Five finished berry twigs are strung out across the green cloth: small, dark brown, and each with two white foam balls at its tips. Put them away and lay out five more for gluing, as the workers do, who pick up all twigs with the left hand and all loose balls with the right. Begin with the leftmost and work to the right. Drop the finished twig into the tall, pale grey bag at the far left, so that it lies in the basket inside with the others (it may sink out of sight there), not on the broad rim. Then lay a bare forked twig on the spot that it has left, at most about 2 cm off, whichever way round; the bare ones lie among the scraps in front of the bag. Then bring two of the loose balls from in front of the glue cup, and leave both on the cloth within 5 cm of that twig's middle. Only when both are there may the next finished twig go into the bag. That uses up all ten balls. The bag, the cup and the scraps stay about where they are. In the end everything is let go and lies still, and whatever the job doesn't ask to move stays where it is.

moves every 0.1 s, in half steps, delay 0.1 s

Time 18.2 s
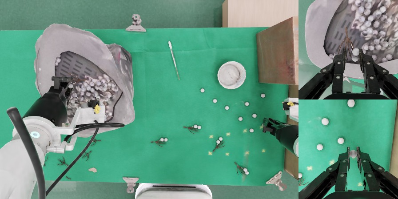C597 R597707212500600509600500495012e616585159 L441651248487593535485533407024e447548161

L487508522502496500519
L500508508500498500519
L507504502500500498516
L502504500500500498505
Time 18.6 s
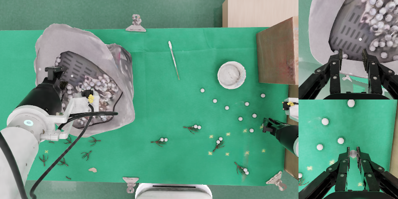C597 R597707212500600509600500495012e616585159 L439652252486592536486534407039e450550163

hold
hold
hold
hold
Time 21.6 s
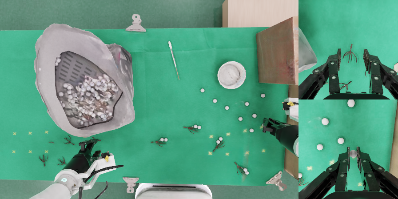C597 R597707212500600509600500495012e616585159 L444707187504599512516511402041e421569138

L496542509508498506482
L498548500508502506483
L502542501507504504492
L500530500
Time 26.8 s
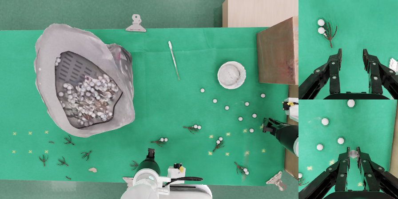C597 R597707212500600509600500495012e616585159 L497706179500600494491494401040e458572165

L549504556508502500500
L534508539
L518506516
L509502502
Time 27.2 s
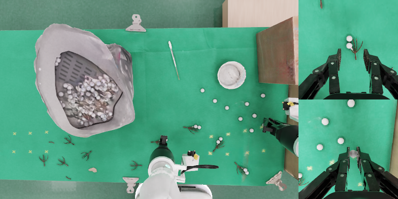C597 R597707212500600509600500495012e616585159 L505706189500600500490500401041e467573167

hold
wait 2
L500522498
L500544498
L500548498
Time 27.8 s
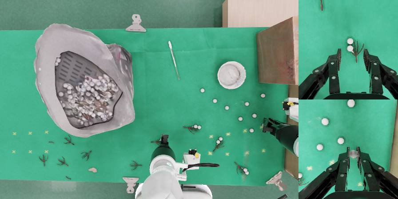C597 R597707212500600509600500495012e616585159 L506709189500600499490499400041e469575167

L500542500
L500530502
L500522500
L499512502502500500465
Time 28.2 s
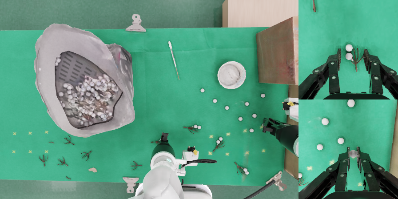C597 R597707212500600509600500495012e616585159 L506717189500600499490499400041e471581166

L499506502502500500465
L499500502500500500475
L496496501500500502484
L498496500500500502484
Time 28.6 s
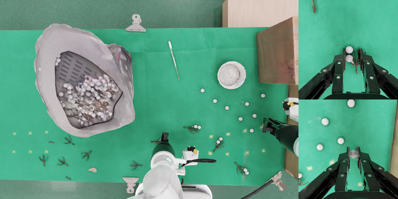C597 R597707212500600509600500495012e616585159 L506718189500600500490500400023e471582166

L500498500500502500484
hold
hold
hold
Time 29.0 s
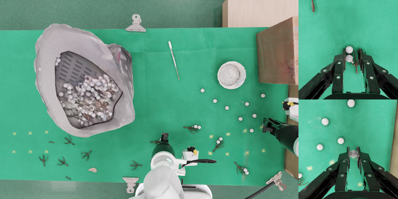C597 R597707212500600509600500495012e616585159 L506717189500600500490500401023e470581166

hold
R477498491500496500490 L497480503
R455494484500492500490 L494462501502498500490
R419490471499482502490 L478434503502492500490
R394488463499476504490 L460416504500490502490
R367488455502468508490 L433394511500482502490
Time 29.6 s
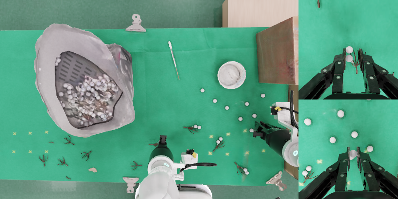C597 R586706208498600508600501502012e615585160 L503708189500600500493500400023e465574166

R362488450502464508490 L421384507502478501490
R357492447504460507490 L405384507500472502490
R355496448504456507490 L402386506500472502490
R353500446504452509490 L399390507500472502490
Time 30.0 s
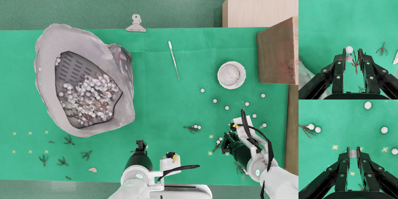C597 R559704198491599509596506526012e609586162 L487685191498600501510501400023e451558163

R353500448507454511490 L396394505500472502490
R353504446509454510490 L402408504502476501490
R353506446508454508490 L409420506506480500490
R350510445508454508490 L433444502504488499490
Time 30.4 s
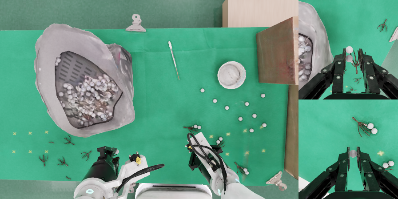C597 R531704188482598510583510556012e597589163 L467665192497600502527503404023e438546155

R350512445511456510490 L453460501502494500490
R354520444510462508490 L479482499
R354524444510464508490 L494494500
R372530450508472506490 L500500500e506484500
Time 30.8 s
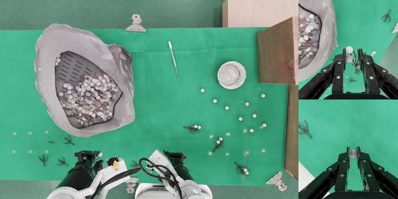C597 R503707179474596511563509577012e580594161 L459659193497600503531504405023e433542150

R392536455505478505490 Le506482500
R429538470502486501490
R451534477500492502490
R476528487
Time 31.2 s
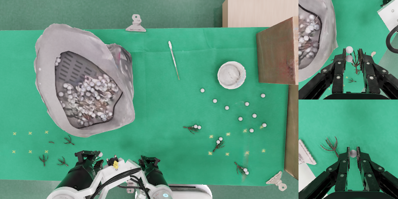C597 R485714172470595510552507585012e565599156 L459659193497600503531504405023e433541150

R487522491
R493514496500500500514
R495508497500500500511e500514490
R495502497500498502509e502512493
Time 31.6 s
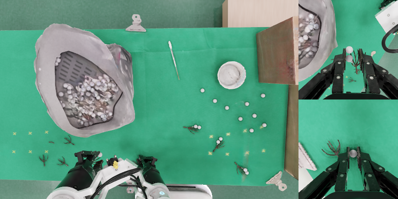C597 R483718171470595510552507585017e563601153 L459659192497600503531504405023e433540150

R499502496 Le504488501
Le504490501
hold
hold
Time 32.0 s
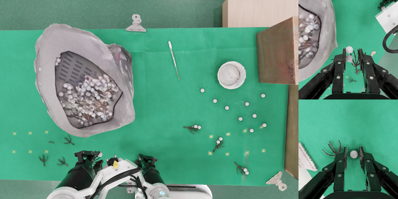C597 R483719171469595510551508586022e563603153 L459659193497600503531504405023e434539150

hold
hold
hold
hold
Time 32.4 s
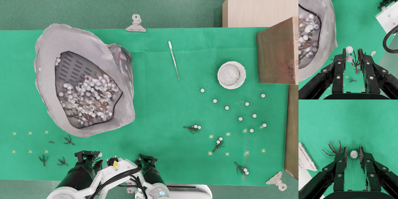C597 R483719171469595510551508586022e563603153 L459659192497600503531504405023e434539150

hold
R505484505
R514470513500502498500
R538460546501510498500
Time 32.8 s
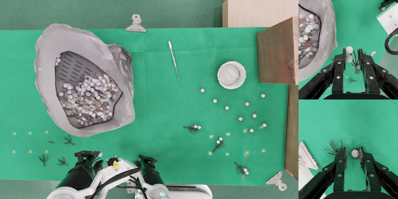C597 R483717171469595510551508586022e565602154 L459659192497600503531504405023e434539150

R561460569503516497500
R588466598505526497500
R602472611505534497500
R610480619507538496505
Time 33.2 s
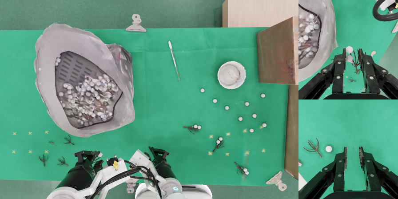C597 R495710184472595515562506579022e573597159 L459659192497600503531504405023e434539150

R610484619509540496505
R607488615510540498506
R605490616510542500500
R608496617511540501500
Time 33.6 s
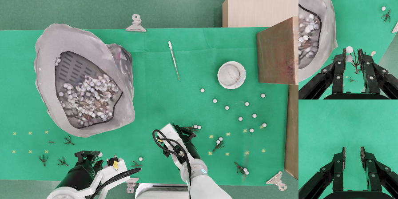C597 R515707207479594527581501559028e583595161 L459659192497600503531504405023e434539150

R606498618511538503500
R598500605509532502500
R589502593507524502500
R560502565505516503500
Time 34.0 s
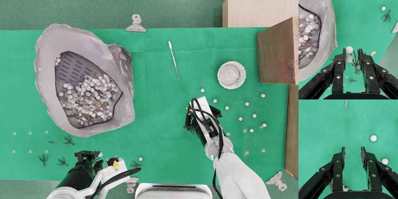C597 R535707228486592538592499538029e590595162 L459659192497600503531504405023e434539150

R543500549503512503500
R516500523
R506498509
hold
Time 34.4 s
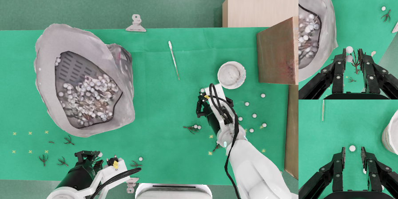C597 R542708236487591540595499532029e592595161 L459659192497600503531504405023e434539150

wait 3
R498518509
R496540516
R492550508
R486544501
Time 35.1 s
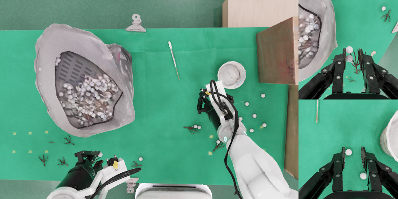C597 R544712239488591540595499532029e589597161 L459659192497600503531504405023e434539150

R487532499
R491522496
R491512496500500500477
R493506498500500500477
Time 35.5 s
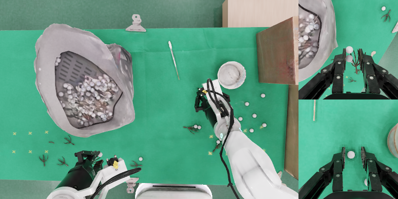C597 R542718239487591540595499532026e584599159 L459659192497600503531504405023e434539150

R496500499500498500485
R498496499500498500495
R498496499500500500495
R502498501500500500495
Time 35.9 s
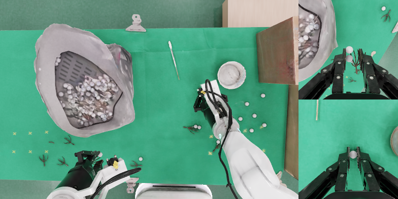C597 R541718239487591540595500532012e583600159 L459659192497600503531504405023e434539150

R504500501
hold
hold
hold
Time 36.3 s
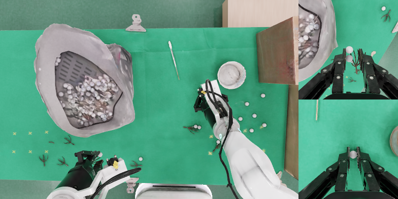C597 R542718239487591540595499533012e584599159 L459659192497600503531504405023e434539150

hold
R494486493
R488474486
R467466467499490496490
R454466448499482494490
R427468423497472495490
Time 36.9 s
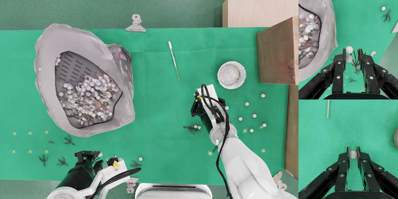C597 R536713234486591539594499535012e586597160 L459659192497600503531504405023e434539150

R418474409495464495490
R409480401495458495490
R400484397495454495490
R398490396497450497490
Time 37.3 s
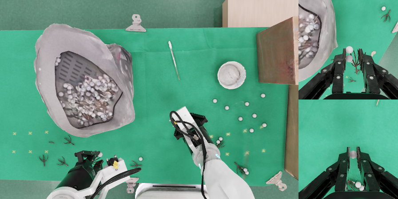C597 R520708216480593532581498558012e585595161 L459659192497600503531504405023e434539150

R396494396498450499490
R399502393498450499490
R397506392498452500490
R397514392499456502490
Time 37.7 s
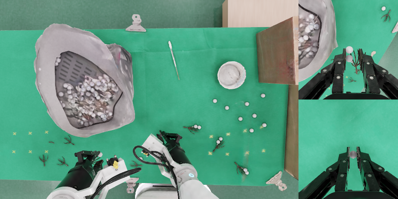C597 R501707196472593522556497582012e578595161 L459659192497600503531504405023e434539150

R397520394499460504490
R413528408499470502490
R430532425499478502490
R454532450500486502490
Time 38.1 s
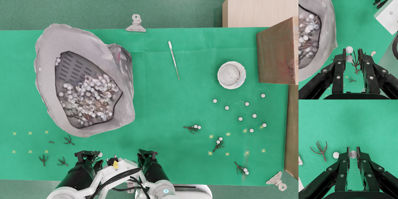C597 R483712178466593514535498594012e568598157 L459659192497600503531504405023e434539150

R469532467500492502490
R486526485
R491520490
R495512495500498500514
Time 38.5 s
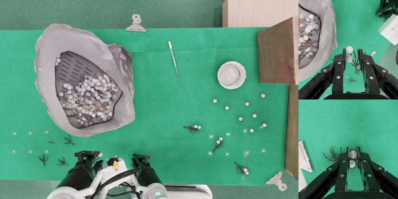C597 R478717173465593513530499595012e564602153 L459659192497600503531504405023e434539150

R495508495500498500511
R495502495500500500509e498510490
R496502493e498510492
R497500495
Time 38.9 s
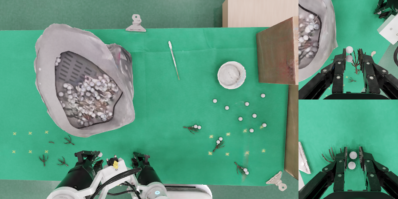C597 R478719173465593513530498595022e563603152 L459659192497600503531504405023e434539150

R497500497
R497500497
R497500497
R499500496
hold
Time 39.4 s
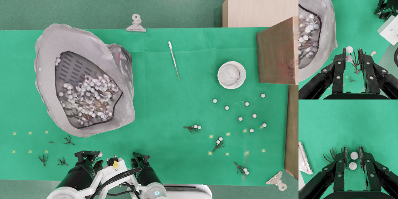C597 R478719173465593513530498595022e563604152 L459659192497600503531504405023e434539150

hold
hold
hold
R511488503 L499498521502498501490
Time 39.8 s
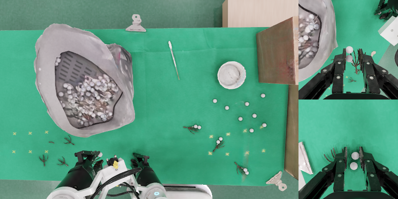C597 R477719172465593513530498595022e563604152 L459659192497600503531504405023e434539150

R520474505 L498498542504496501490
R552466520498508499500 L498498573513492503490
R580466530495516497500 L495498594520486505490
R617474539490524494500 L488500616529484507490
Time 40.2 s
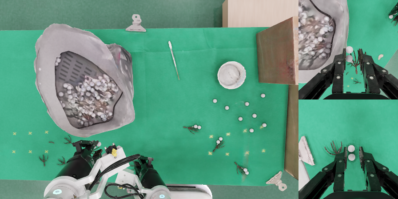C597 R483713173465593512533500594022e570601155 L458658203495599509536510407023e437540152

R634476543488530495500 L478504625533480508490
R646482546488538493500 L469510609529484507490
R646484546487540491500 L465514591522490505490
R643488543487542491505 L464514563513492503490
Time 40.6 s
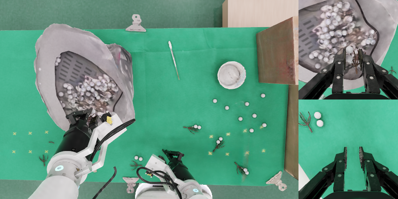C597 R509709180472595511553506585022e587597160 L454659226489595528546530416023e440541155

R643488545487546491505 L469512543507494502490
R644492540489548490505 L486510518502498501520
R642492541489550490500 L497508505502500500520
R642494539489548490500 L500506500500500500517
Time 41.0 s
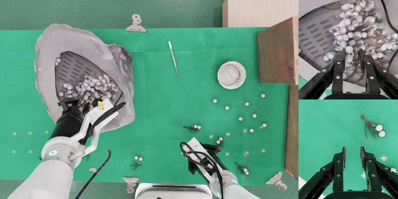C597 R536708188482598510578508562027e602593161 L449661234487594533548535420031e441544156

R643494543491550490500 L495504497500500500505
R642496541494548491500e556490484
R642498539494546491500e549492484
R643502536496542491500
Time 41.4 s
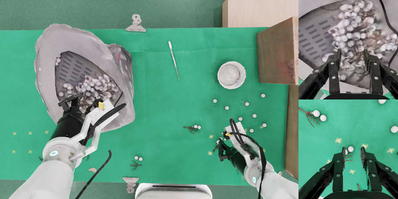C597 R564707196491599509594505533028e613590159 L449661234487594533548535419041e440545156

R641500537496538491500
R624500535499532494500
R609500533499526496500
R575502520500516498500
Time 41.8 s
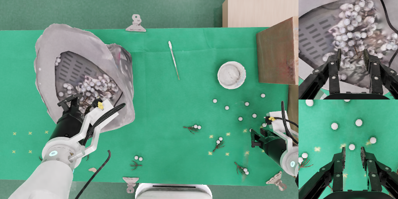C597 R591708202499600507600500509028e620588156 L449661234487594533548535420041e440545156

R552500518501512498500
R519498510
R506498507
R499498504
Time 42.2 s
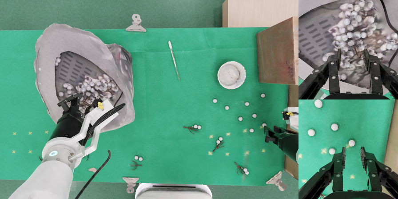C597 R600708205501600507600498503028e623587155 L449661233487594533548535419041e440545156

R499498504
R499498504
R499498504
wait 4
R499522502 L499492480498498499500
R499544502 L496484458
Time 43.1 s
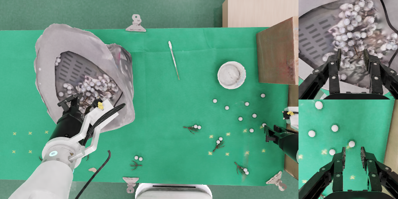C597 R600708206501600508600499502028e622588155 L449661233487594533548535420041e439544155

R497552497 L488486419491496496500
R495546497 L481494389484496494500
R498534499 L473504367477492489500
R495524497 L470510357470490487500
